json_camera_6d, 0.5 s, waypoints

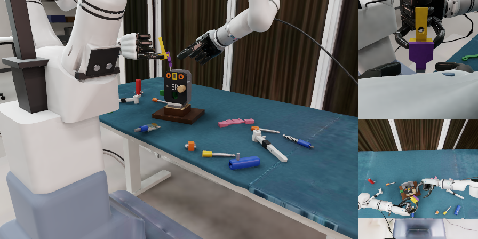R 3 -206 898, -96 27 1, -5 -23 97, 49, tips -13 92 128, -26 130 150, -24 69 86, -40 74 73, -55 78 62. L -56 -206 900, 97 23 11, 5 23 -97, 39, tips -12 92 124, 3 127 151, 10 72 83, 28 75 80, 45 79 71. Camera 377, 0 -94 -35
{"right": {"position": [0.003, -0.206, 0.898], "rotation": [-0.266, -0.935, -0.235, -0.053, -0.230, 0.972], "gripper": 0.049, "thumb": [-0.013, 0.092, 0.128], "index": [-0.026, 0.130, 0.150], "middle": [-0.024, 0.069, 0.086], "ring": [-0.040, 0.074, 0.073], "little": [-0.055, 0.078, 0.062]}, "left": {"position": [-0.056, -0.206, 0.900], "rotation": [0.251, -0.945, -0.211, 0.052, 0.231, -0.972], "gripper": 0.039, "thumb": [-0.012, 0.092, 0.124], "index": [0.003, 0.127, 0.151], "middle": [0.010, 0.072, 0.083], "ring": [0.028, 0.075, 0.080], "little": [0.045, 0.079, 0.071]}}

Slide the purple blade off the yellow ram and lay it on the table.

{"right": {"position": [-0.031, -0.198, 0.902], "rotation": [-0.237, -0.944, -0.231, -0.061, -0.223, 0.973], "gripper": 0.056, "thumb": [-0.013, 0.092, 0.127], "index": [-0.026, 0.130, 0.150], "middle": [-0.024, 0.069, 0.086], "ring": [-0.040, 0.074, 0.073], "little": [-0.055, 0.078, 0.062]}, "left": {"position": [-0.056, -0.205, 0.901], "rotation": [0.253, -0.944, -0.212, 0.051, 0.232, -0.971], "gripper": 0.000, "thumb": [-0.012, 0.092, 0.125], "index": [0.003, 0.126, 0.151], "middle": [0.010, 0.072, 0.083], "ring": [0.028, 0.075, 0.080], "little": [0.045, 0.079, 0.071]}}
